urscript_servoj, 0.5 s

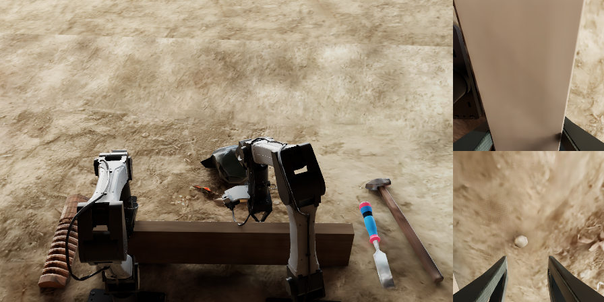R joints 24 105 73 -61 2 -76, 291 -106 53, -4 -5 -100, 98 17 -5, 43. L joints 7 63 50 -78 0 -85, 147 249 115, -2 1 -100, 100 4 -2, 40. Camera -841 -82 1266, 76 5 -65, 6 -100 0
servoj([0.4213, 1.8384, 1.2775, -1.0646, 0.0297, -1.3195]) # right
rq_move(143) # right
servoj([0.1221, 1.0964, 0.8699, -1.3581, -0.0061, -1.4909]) # left
rq_move(151) # left

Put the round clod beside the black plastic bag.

servoj([0.4198, 1.7554, 1.2256, -1.0626, 0.0118, -1.3209]) # right
rq_move(144) # right
rq_move(255) # left
